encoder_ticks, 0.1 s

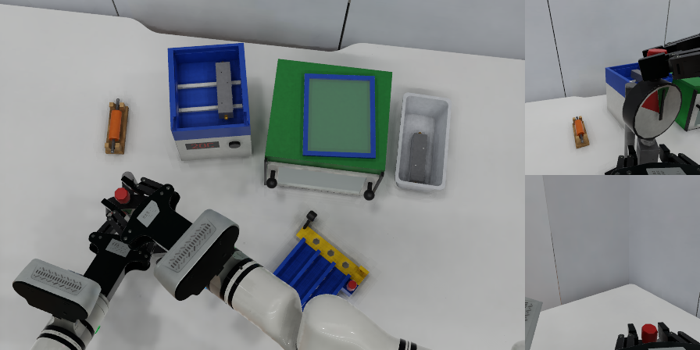R joints 38 121 -147 -86 -23 23 58, 330 209 219, 48 82 -29, 86 -50 1, 30. L joints 8 -89 158 92 87 -42 234, 325 211 102, 88 -22 -42, -24 -97 0, 33. Camera 115 3 1025, 31 4 -95, 12 -99 0
2483,3425,379,1072,1788,2307,2712,30,2135,1037,3843,3098,3036,1569,4709,33

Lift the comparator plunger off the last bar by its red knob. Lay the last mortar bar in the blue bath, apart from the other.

2494,3420,379,1070,1799,2312,2717,0,2146,1035,3833,3106,3031,1579,4724,0
